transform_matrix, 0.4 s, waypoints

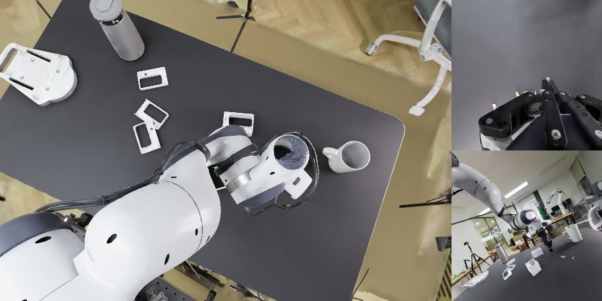R 552 -220 65, -2 0 -100, 86 50 -2, 4. Camera 400 -163 964, 18 9 -98, 47 -88 0
matrix: -0.504 0.864 -0.017 0.552 0.864 0.504 -0.001 -0.220 0.008 -0.015 -1.000 0.065; gripper: 0.004

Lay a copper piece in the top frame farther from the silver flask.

matrix: -0.638 0.770 -0.005 0.528 0.770 0.638 -0.003 -0.111 0.001 -0.005 -1.000 0.095; gripper: 0.000
